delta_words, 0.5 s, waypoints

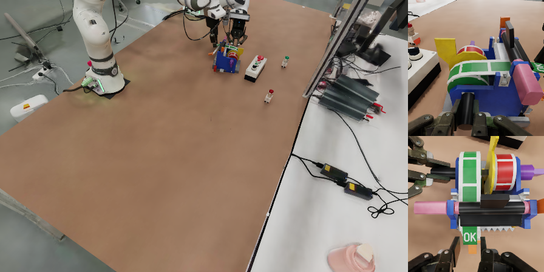R 115 738 1238, 21 98 -5, -17 -1 -98, 32. L 239 774 1268, -15 56 -81, -98 0 18, 20. Camera 863, 5 80 60, 100 -6 0

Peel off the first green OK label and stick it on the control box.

R right 1 up 2 away 1 tipaway 0 close 3 L near 1 tipaway 1 close 20
